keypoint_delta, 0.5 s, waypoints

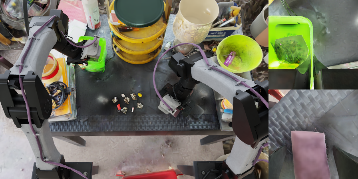R 171 786 221, -29 84 -45, -78 6 62, 87. L -190 720 385, 57 82 -2, -10 5 -99, 2. Camera 815, 1 94 35, 100 -1 0

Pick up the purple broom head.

R500500500500500500500499500 L504457502501500504500500495
